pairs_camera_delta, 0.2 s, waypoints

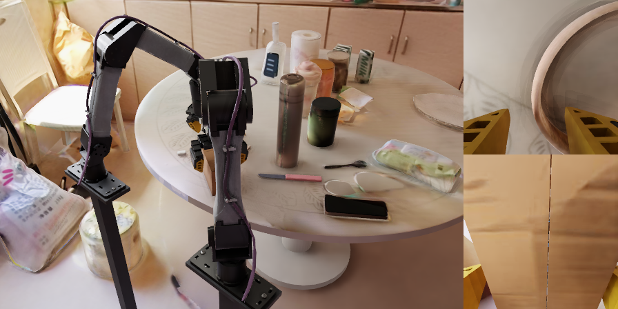R -35 28 1110, -1 83 56, 96 -16 24, 93. L -86 -76 1322, 7 74 67, 87 29 -41, 44. Camera 730, 0 -82 -57

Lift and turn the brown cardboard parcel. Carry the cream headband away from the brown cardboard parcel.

R: position x=+1 y=+1 z=+14 rotation rx=+2.5 ry=+0.3 rz=+0.2 | L: position x=+2 y=+6 z=+8 rotation rx=+0.5 ry=+0.5 rz=-0.6 grip=-1
